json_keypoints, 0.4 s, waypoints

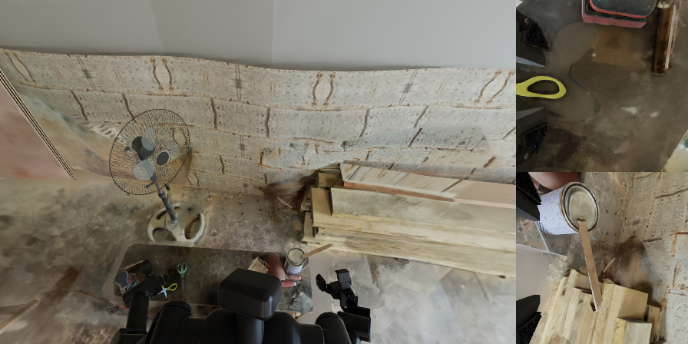R 375 -344 217, 79 20 -58, 25 -97 2, 82. L 331 574 19, 32 28 -91, 66 -75 0, 49. Camera -101 -29 1443, 68 4 -73, 6 -100 0
{"right": {"points": [279.6, -368.0, 285.9, 361.9, -294.7, 216.0, 387.7, -393.8, 217.6]}, "left": {"points": [293.6, 540.2, 127.7, 354.2, 547.5, 18.8, 308.7, 599.6, 18.8]}}

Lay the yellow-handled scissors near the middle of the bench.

{"left": {"points": [293.3, 539.5, 119.8, 340.4, 561.8, 10.8, 321.6, 583.3, 10.8]}}
